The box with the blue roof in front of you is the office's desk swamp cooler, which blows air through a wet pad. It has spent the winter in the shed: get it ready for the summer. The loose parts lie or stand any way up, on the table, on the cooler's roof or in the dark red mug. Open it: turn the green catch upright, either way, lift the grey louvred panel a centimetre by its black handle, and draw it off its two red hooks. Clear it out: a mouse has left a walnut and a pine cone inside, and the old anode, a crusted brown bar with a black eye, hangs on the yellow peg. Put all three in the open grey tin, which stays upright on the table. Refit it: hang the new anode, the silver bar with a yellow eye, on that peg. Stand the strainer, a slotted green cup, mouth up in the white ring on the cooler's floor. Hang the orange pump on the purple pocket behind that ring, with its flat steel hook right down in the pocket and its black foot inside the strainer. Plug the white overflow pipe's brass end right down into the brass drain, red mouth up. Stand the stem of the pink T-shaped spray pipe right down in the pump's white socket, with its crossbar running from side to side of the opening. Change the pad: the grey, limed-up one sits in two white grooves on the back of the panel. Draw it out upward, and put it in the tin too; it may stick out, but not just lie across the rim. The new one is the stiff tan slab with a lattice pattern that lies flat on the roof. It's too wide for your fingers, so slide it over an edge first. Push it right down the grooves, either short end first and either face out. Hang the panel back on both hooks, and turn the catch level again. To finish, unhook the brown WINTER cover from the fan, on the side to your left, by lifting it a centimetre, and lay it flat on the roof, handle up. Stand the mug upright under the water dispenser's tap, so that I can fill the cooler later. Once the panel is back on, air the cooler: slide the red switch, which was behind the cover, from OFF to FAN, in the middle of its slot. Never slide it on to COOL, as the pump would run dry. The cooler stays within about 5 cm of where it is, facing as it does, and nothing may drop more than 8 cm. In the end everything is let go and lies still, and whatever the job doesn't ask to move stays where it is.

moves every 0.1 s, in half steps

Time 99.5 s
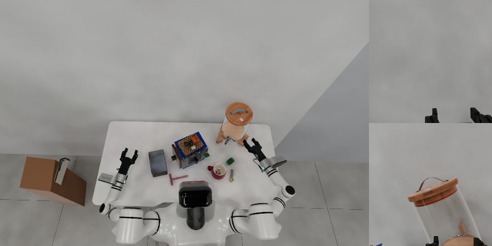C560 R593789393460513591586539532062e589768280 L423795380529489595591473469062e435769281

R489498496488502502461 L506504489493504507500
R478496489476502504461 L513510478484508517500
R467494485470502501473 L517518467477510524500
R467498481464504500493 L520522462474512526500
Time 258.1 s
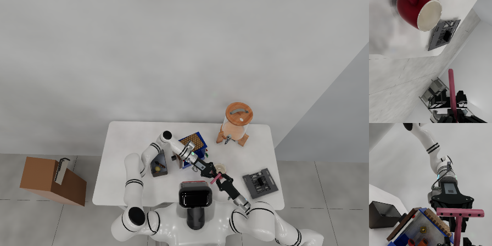C560 R543785340440503580560436547020e617739255 L541780335580538453559436549009e446735333

R500500500500500500475
R502500500500500500486
R502500500500500500492
R502500500500500500493
R500500500500500500492
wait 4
L500500500500500502518
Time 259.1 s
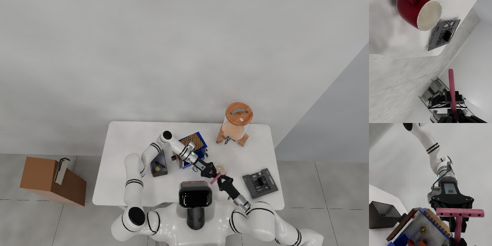C560 R543785341440503580560436547009e617739255 L541779335580538453559436549010e447735333

L500500500500500502518
L500500500502502500514
hold
hold
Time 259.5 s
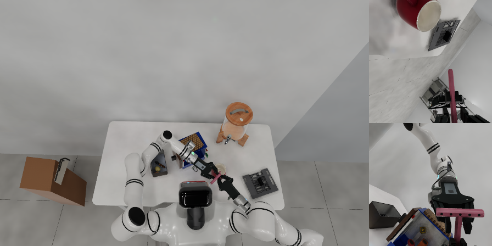C560 R543785341440503580560436547009e617739255 L541779335580538453559436548025e447735333

hold
hold
L476488514
L454478528
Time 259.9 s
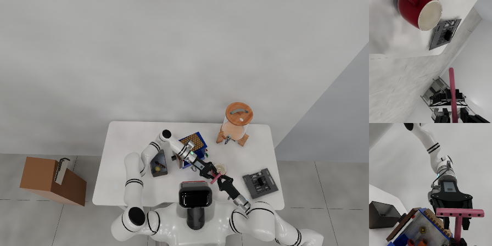C560 R543785341440503580560436547009e617739255 L538778336579539453560436548025e446734334

L458478531
L469480535512500500500
L469476545526504500500
R490514514493504505492 L478482550534504499500
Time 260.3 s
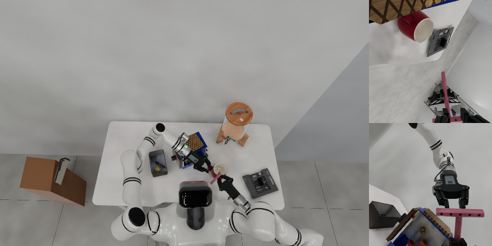C560 R543785341441503581561437547009e617740255 L531774344579544456560430539025e444728335

R482530527486508512492 L489488544536506500500
R472538541481510519492 L495494543536506500500
R469546545477512520492 L497494545536506500500
R476530530486508512492 L498498529522502500500
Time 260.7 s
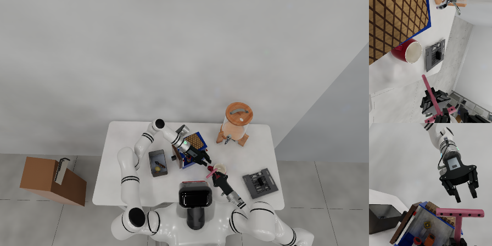C560 R538793348446508584571451550009e612748257 L530773352577553465562424519025e442723336

R477528532486508514492 L498500529522504500500
R474540543478510518492 L495502535531506501500
R477530532484508515492 L499500531522504500500
R477530532486508514492 L498502529523506502500
